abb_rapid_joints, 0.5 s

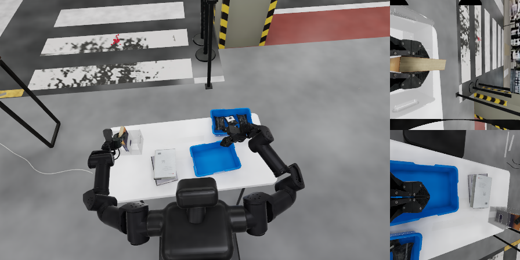R joints -39 -53 32 -102 -5 28 82, 500 -198 241, 8 55 -83, 99 4 12, 0. L joints -35 51 -20 -66 47 33 -12, 672 487 169, 81 -6 -58, -6 -100 2, 27. Camera -168 0 1443, 55 -2 -84, -6 -100 -2
T_ROB_R: MoveAbsJ [-39.3,-53.1,31.6,-101.8,-4.8,28.2,82.4], vmax, fine, tool0;
T_ROB_R: g_MoveTo 0.0;
T_ROB_L: MoveAbsJ [-35.1,50.8,-19.8,-66.1,46.8,33.4,-11.9], vmax, fine, tool0;
T_ROB_L: g_MoveTo 27.1;

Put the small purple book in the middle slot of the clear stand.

T_ROB_L: MoveAbsJ [-37.0,48.8,-21.2,-61.9,44.8,31.4,-13.3], vmax, fine, tool0;
T_ROB_L: g_MoveTo 0.0;
